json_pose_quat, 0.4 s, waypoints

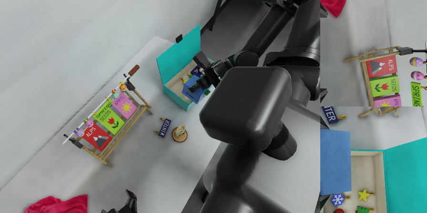R 280 -305 214, 47 3 -88, -15 -98 -11, 86. L 262 327 209, 79 -22 -57, -25 -97 1, 100. Camera 135 202 989, 26 -35 -90, -81 -58 0
{"right": {"position": [0.280, -0.305, 0.214], "rotation": [0.036, -0.967, 0.085, -0.238], "gripper": 0.086}, "left": {"position": [0.262, 0.327, 0.209], "rotation": [0.065, 0.879, -0.110, 0.460], "gripper": 0.100}}

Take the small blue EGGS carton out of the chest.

{"right": {"position": [0.238, -0.153, 0.241], "rotation": [0.134, -0.951, -0.081, -0.265], "gripper": 0.075}}
